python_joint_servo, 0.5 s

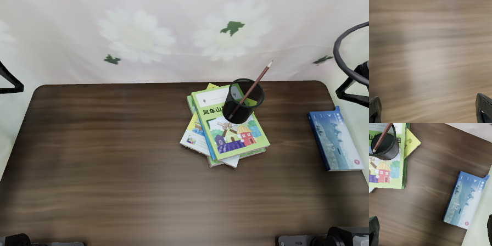R joints -2 76 95 -86 -6 -23, 262 -312 299, 39 8 -92, 36 -93 7, 98. L joints 10 83 93 -84 15 10, 285 324 268, 31 -21 -93, -7 -98 19, 83. Camera 55 -2 566, 46 -2 -89, -3 -100 1
right.servo_j([-0.035, 1.319, 1.650, -1.497, -0.099, -0.397])
right.gripper.move(0.098)
left.servo_j([0.167, 1.441, 1.624, -1.472, 0.256, 0.171])
left.gripper.move(0.083)

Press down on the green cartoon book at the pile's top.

right.servo_j([0.291, 1.294, 1.558, -1.484, -0.074, -0.522])
left.servo_j([0.047, 1.552, 1.485, -1.357, 0.509, 0.131])
left.gripper.move(0.070)
